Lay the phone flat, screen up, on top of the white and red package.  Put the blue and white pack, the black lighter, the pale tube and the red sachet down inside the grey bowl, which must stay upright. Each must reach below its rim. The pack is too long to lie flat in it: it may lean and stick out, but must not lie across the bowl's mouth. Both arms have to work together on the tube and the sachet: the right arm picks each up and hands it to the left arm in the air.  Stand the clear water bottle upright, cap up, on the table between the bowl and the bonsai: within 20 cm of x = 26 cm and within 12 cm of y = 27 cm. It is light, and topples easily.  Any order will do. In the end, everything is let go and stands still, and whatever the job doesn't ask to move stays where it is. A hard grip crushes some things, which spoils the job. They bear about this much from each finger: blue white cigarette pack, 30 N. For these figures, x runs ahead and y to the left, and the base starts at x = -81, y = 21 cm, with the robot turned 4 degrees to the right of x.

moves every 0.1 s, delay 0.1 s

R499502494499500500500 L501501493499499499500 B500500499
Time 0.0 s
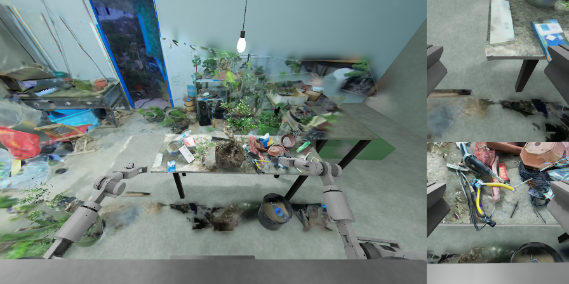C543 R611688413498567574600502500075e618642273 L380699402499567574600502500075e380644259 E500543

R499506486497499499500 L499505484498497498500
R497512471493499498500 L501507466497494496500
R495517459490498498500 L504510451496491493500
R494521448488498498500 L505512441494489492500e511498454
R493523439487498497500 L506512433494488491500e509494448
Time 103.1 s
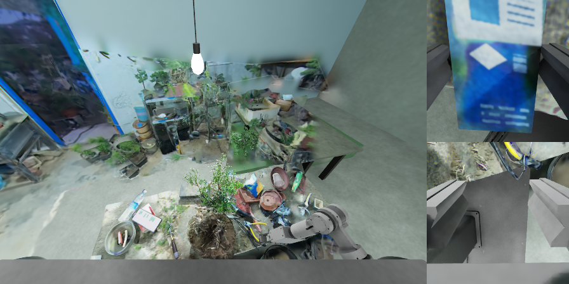C543 R568710294479597508598521500050e625641225 L390750262493599512586499551065e362620198 E500543

hold
hold
L500500500500500500507
hold
L500499500
L500498500
hold
L500498499
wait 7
L501493500
L501486499
L501473496
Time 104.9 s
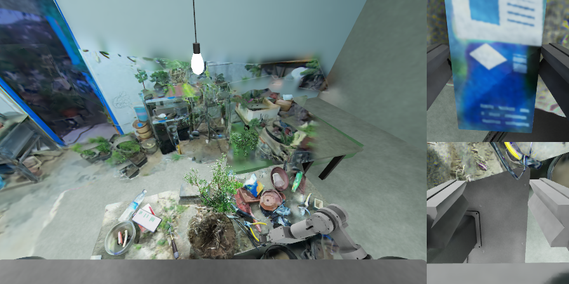C543 R568710294479597508598521500050e625641225 L390747262493599513586499551065e360618197 E500543

L501462494
L500465499498506501500
L497470501496511501500
L493479508494517502500
L490486514493523503500
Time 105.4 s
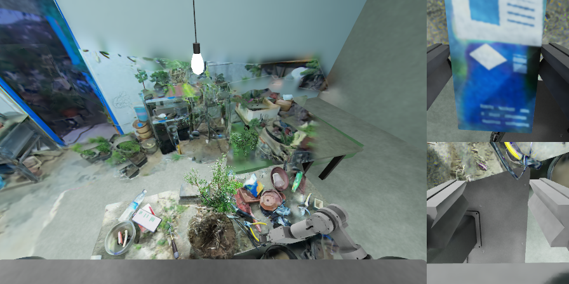C543 R568710294479597508598521500050e625641225 L389731261493599508593504536065e353615200 E500543

L488488520492527503500
L488488521490530503500e475514550
L487488525490531503500e480514553
L488488525490530503500
L487489530491531504500
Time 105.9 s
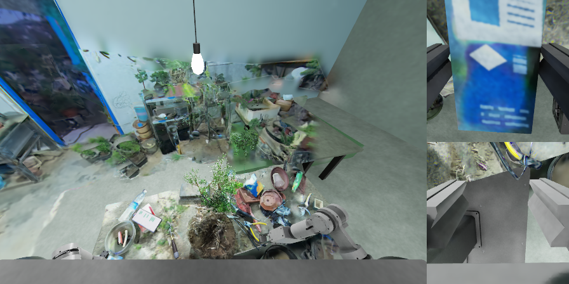C543 R568710294479597508598521500050e625641225 L383725271488599495597511479065e341622225 E500543

L487491534491531503500
L486492539490531503500
L487493542490530504500e502506559
L488494542491529504500e505504553
L489494540492528503500
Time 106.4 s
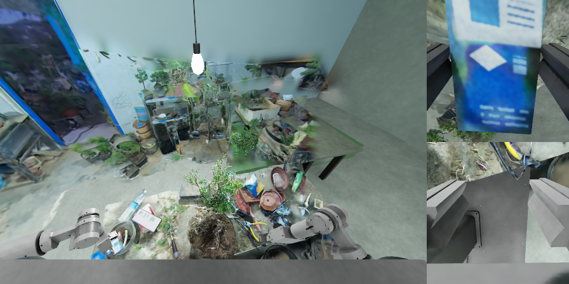C543 R568710294479597508598521500050e625641225 L376721290476596487567507426065e338625255 E500543

L490498533493523502500
L494502525495517502500
L500513517497510501500
L503524510499505501500
L504525505
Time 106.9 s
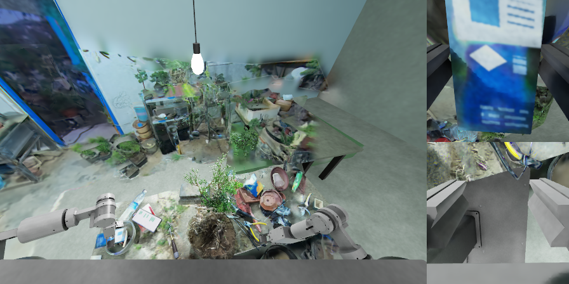C543 R568710294479597508598521500050e625641225 L372726302468594487543502410065e341625270 E500543

L505521503
L503514502
L502509501
L501505500
hold
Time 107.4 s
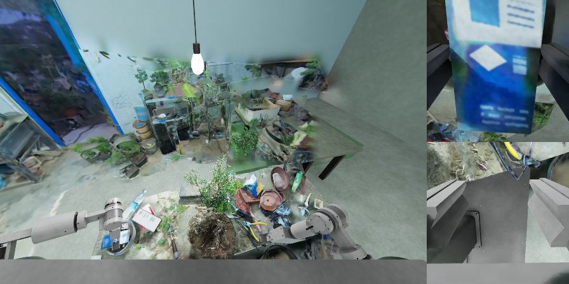C543 R568710294479597508598521500050e625641225 L373734302468594487543502410065e344628271 E500543

hold
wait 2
L500499500500500500514
L500499500500500500510
L500499500500500500508
hold
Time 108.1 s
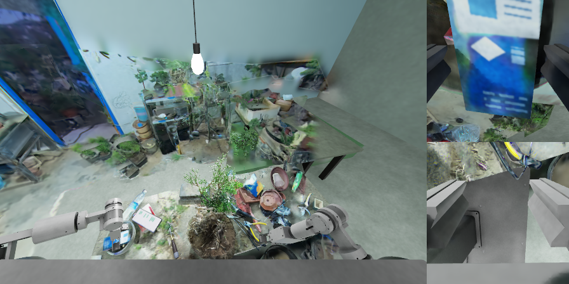C543 R568710294479597508598521500050e625641225 L373734302468594487543502410072e345628271 E500543

L501493501
L503487502
L505479506500499500500
L506473510501497499500
L503477524503491499500
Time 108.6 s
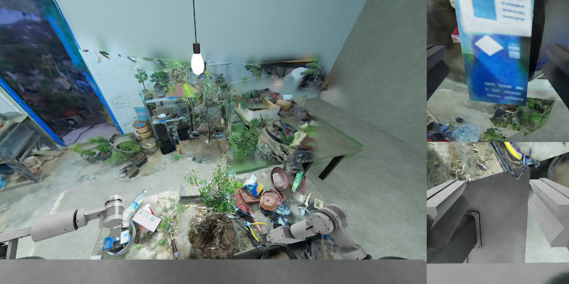C543 R568710294479597508598521500050e625641225 L376726304469594487544502410072e345627273 E500543

L500481538505485499500
L500484550507481498500
L500486556507478498500
L501494555507478498500
L501501555507479498500
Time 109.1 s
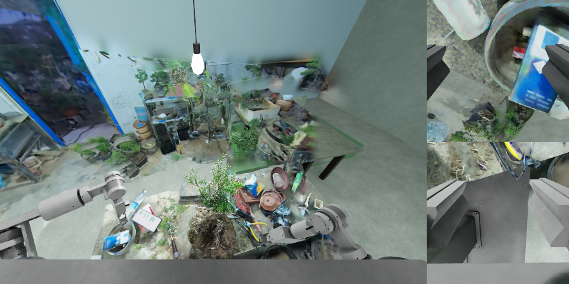C543 R568710294479597508598521500050e625641225 L375719330476596488573510433072e348626283 E500543

L501509551507481498500
L500514547506482499500e522504519
L502515543506483499500e524503518
L503515541506485498500
L501511529504490499500
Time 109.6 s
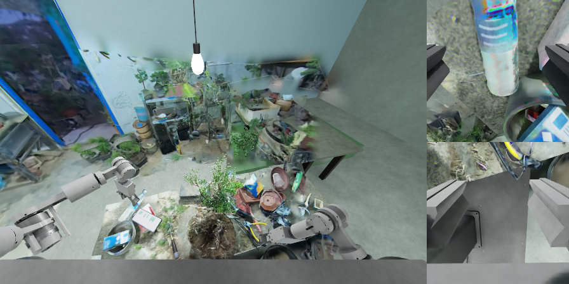C543 R568710294479597508598521500050e625641225 L375726353482598492591514462072e357627293 E500543

L500506516502494500500
L501502508501497499500
L501500503
hold
hold
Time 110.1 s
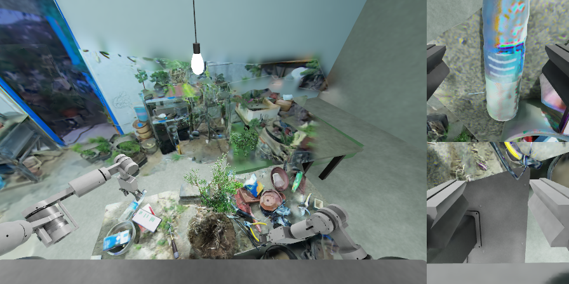C543 R568710294479597508598521500050e625641225 L375728358483598493594514468072e361627296 E500543

hold
L499504497499500499500
L498508494497500497500
L497515489495500494500
L496521485494500492500
L497522488495500494500
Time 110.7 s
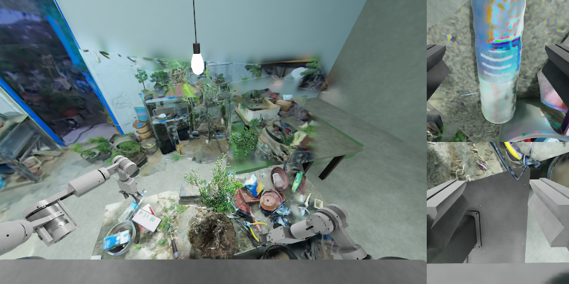C543 R568710294479597508598521500050e625641225 L374734354491599487594504466072e361627297 E500543

L498520493497500497500
L498518496
L500518497
L500515498
L500511498
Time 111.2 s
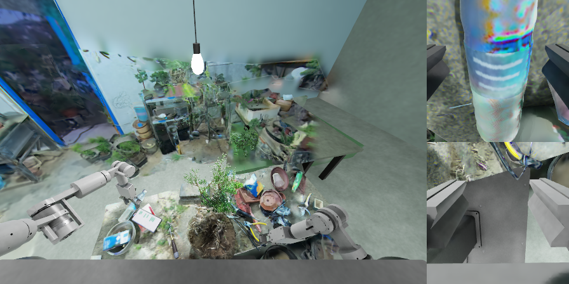C543 R568710294479597508598521500050e625641225 L372744351493598484594501467072e364627298 E500543

L501505499500500500487
L501501500500500500487
L500499500500500500474
L500499500500500500486
L500499500500500500492
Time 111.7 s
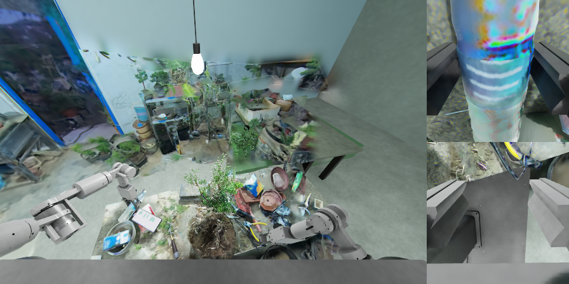C543 R568710294479597508598521500050e625641225 L372746351493598484594501467050e365628298 E500543

L500499500500500500495
L500499500500500500495
L500499500500500500495
L500499500500500500505
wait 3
L500493501
L501486502
L502474503502500499500
L501464504503501499500
